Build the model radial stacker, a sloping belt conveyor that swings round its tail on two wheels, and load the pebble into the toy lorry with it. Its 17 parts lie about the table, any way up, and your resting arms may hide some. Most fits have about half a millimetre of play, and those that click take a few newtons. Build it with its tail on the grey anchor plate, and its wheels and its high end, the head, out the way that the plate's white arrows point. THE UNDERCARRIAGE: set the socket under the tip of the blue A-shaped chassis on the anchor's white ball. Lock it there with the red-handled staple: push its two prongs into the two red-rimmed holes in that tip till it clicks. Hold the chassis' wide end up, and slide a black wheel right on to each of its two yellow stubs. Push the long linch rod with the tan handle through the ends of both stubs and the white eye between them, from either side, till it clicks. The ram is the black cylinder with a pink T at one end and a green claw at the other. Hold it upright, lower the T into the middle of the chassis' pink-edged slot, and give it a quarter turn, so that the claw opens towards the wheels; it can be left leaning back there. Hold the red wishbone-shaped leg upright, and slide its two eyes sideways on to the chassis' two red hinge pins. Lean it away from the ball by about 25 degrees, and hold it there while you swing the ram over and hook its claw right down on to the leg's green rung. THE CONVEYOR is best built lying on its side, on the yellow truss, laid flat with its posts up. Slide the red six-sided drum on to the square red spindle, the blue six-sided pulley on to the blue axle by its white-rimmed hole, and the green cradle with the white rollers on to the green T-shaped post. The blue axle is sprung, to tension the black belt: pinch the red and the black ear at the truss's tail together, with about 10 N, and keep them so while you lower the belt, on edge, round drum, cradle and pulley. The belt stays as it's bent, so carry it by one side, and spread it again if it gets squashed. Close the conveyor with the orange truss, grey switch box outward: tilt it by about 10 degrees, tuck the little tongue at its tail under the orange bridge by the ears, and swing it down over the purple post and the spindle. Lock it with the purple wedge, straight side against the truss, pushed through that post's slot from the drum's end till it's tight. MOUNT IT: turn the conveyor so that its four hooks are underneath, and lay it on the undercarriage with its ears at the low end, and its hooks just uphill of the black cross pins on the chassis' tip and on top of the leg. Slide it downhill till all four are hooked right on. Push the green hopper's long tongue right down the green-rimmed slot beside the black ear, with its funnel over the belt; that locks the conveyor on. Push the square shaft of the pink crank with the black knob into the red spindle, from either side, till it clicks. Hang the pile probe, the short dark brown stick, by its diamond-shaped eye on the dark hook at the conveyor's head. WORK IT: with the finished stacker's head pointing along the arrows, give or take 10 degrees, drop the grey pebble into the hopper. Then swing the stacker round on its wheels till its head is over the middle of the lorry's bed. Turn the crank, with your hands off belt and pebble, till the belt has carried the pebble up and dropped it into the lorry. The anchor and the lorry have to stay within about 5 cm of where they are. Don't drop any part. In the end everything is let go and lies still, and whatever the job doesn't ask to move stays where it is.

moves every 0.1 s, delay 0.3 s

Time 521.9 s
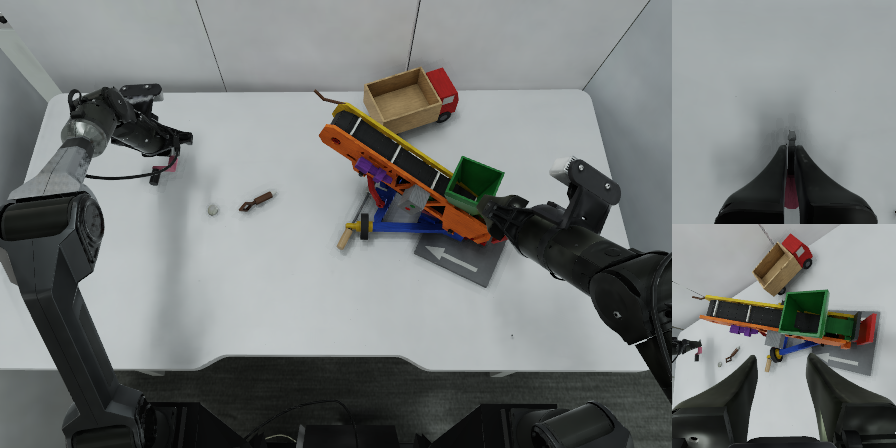C566 R549642318469568567583553484041 L417699376518594529598484492006

R460495520501492503500 L541478493501495486495
R460496519501492503500 L540478493501495486495
R460498518501492503500 L540477492501494486495
R459500516501492503500 L541476491501494485495
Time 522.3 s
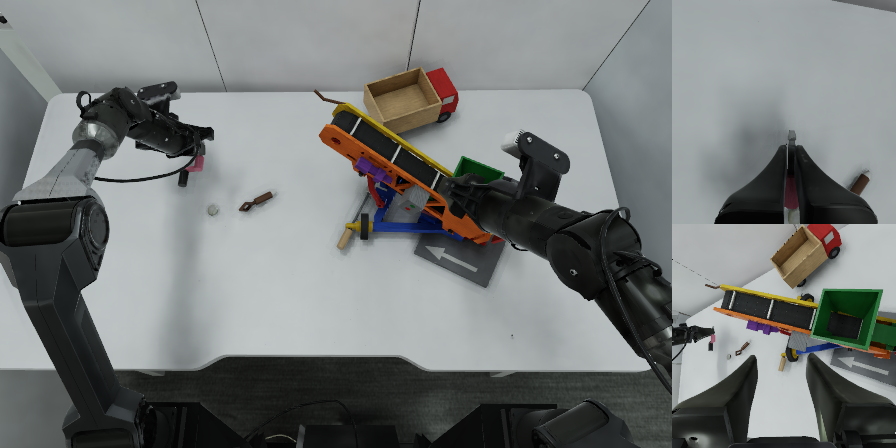C566 R537644326463569562584553491041 L431695374530591529595469496006

R460501515500493503500 L539476490500494486495
R459502514500493503500 L539475489500494485495
R459504514500494503500 L539474488499494485495
R460504513501494503500 L538475488499494485495
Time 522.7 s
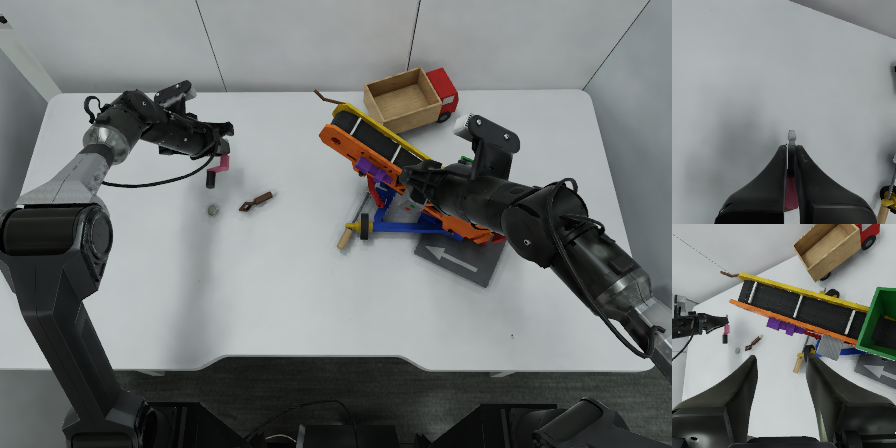C566 R524646332457570557584554498041 L444690371542585531589455501006

R459506512501494504500 L538474487498494485495
R458507511501494504500 L537473486498494484495
R460506510501495504500 L534474486498494485495
R461508512501496504500 L533473485497494485495
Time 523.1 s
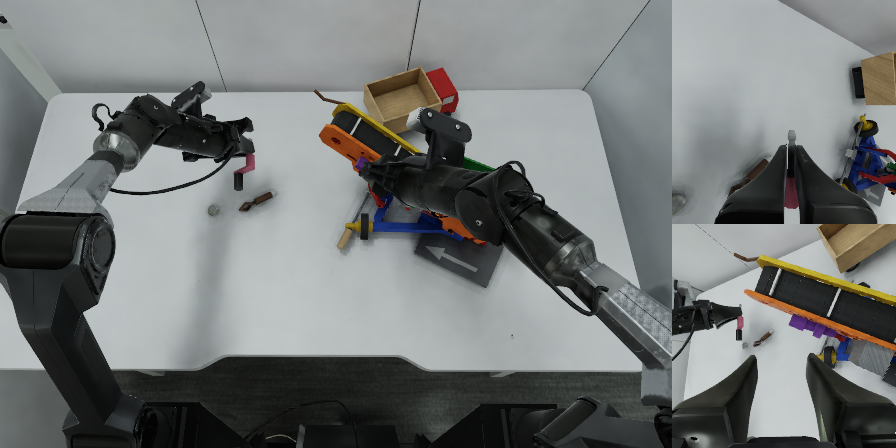C566 R512651336453570553584554503041 L457685367553578533581442508006

R464509513501497504500 L531474485497494485495
R468508513501497504500 L528475485497494486495
R476503510501498503500 L521480489498496490495
R486496506502499503500 L517482491498496491495
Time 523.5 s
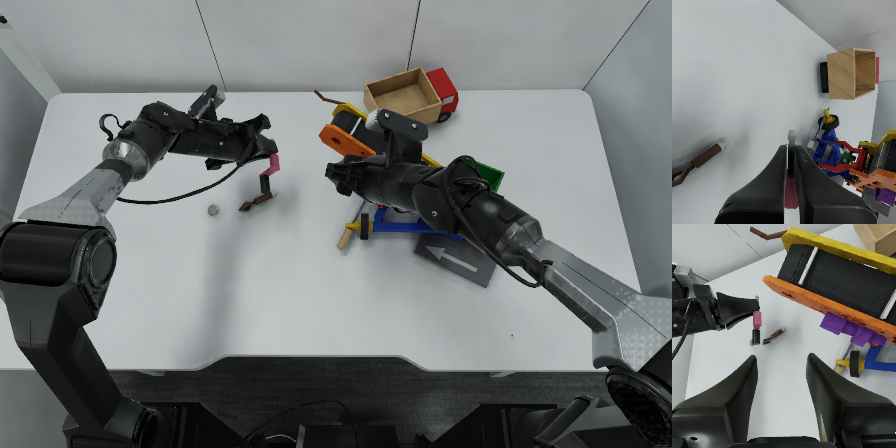C566 R499657339449570549583555507041 L469679363562571534571431515006

R492492504502500503500 L513483491498497492495
R496490503502500503500 L512484491498497492495
R497490502501500503500 L511485492498497493495
R497490502 L509487493499498495495
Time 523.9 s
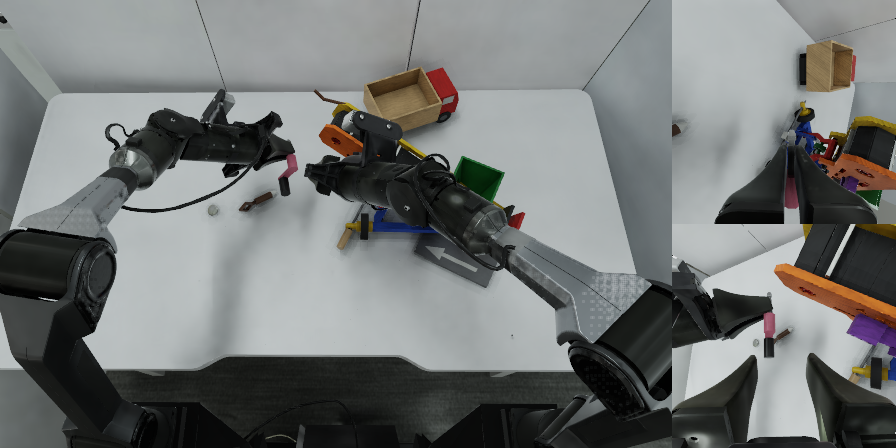C566 R493661342447570548582556509041 L476674359568565535562424520006

R497491502 L508488493499498495495
R498492502 L507488494499498496495
R500495501 L507488494499498495495
R500496501 L507488494499499495495
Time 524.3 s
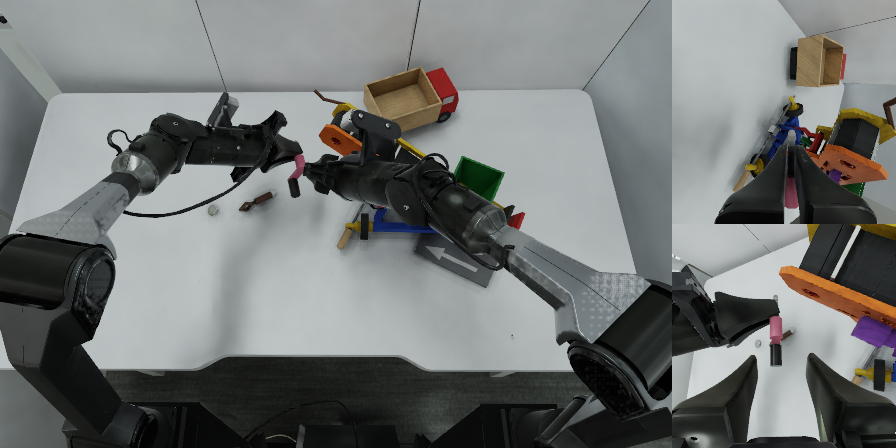C566 R492661342446569548582557510041 L480672358571561535556421524006

R501498500 L504490495500499497495
L502491496
L500492497
L500493498
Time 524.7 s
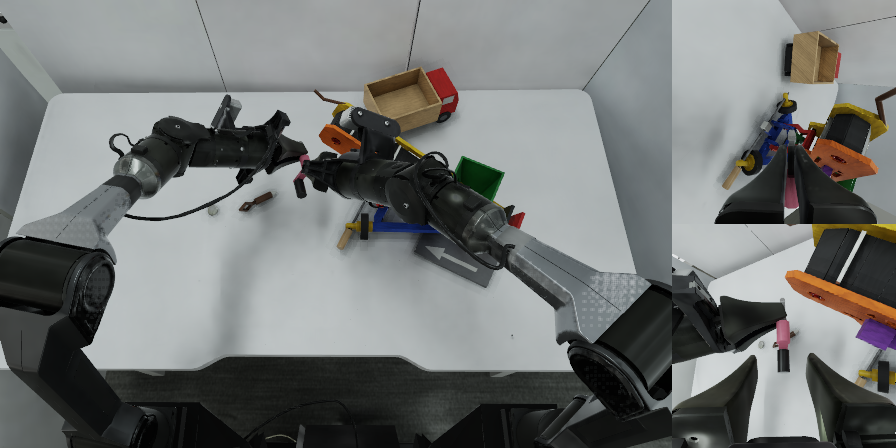C566 R492660342445568548581558510041 L482670356572559536553419527006

L500493498
L500493498
L500494498
L500497498
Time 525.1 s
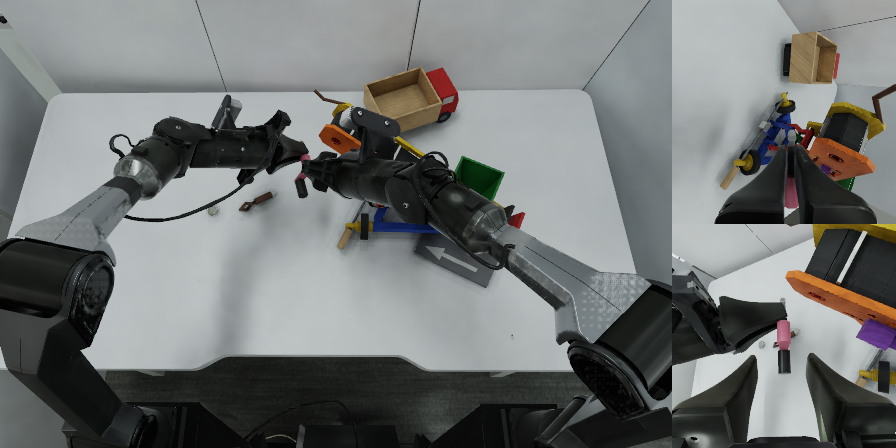C566 R492659342445568548581558510041 L482670356572559536553419527006

hold
hold
hold
hold
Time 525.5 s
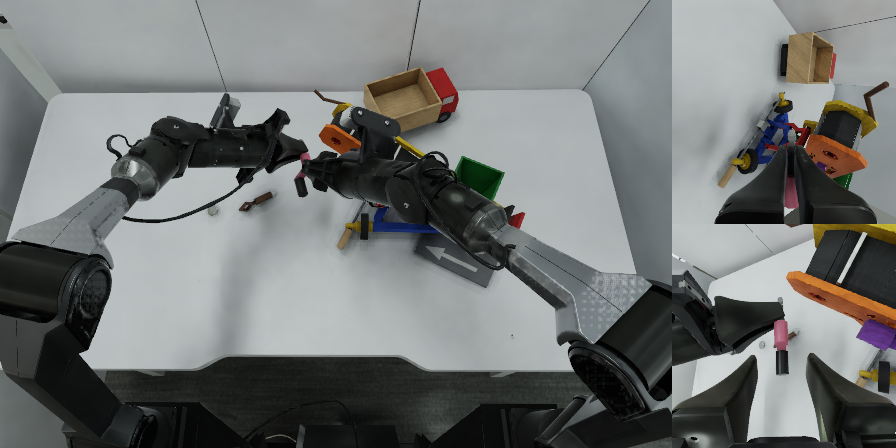C566 R492659342445568548581558510041 L482668356572558537552419526006

R494506506501500500500
R490511512
R490511512
R489514512
R490513511
R490512511501500500500
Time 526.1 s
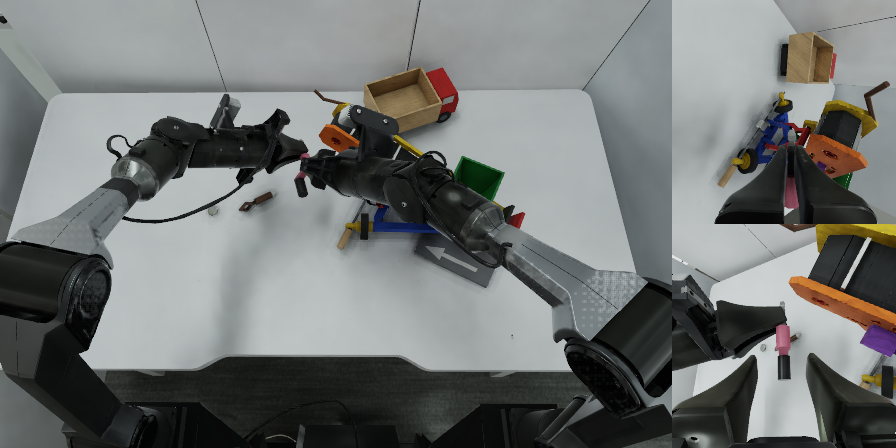C566 R491660344445567549580558511041 L482668356572558537552419527006

R491511509
R492510508
R492509507
R492509506
